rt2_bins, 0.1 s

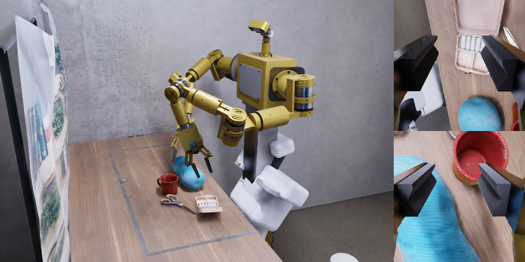R 457 108 146, 29 35 -89, 90 -41 13, 44. L 429 368 205, -34 7 -94, 93 -14 -34, 45. Camera 936 1677 907, -32 -88 -34, -94 34 0

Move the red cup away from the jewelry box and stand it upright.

0 130 131 128 129 126 125 127 128 128 128 128 128 128 126
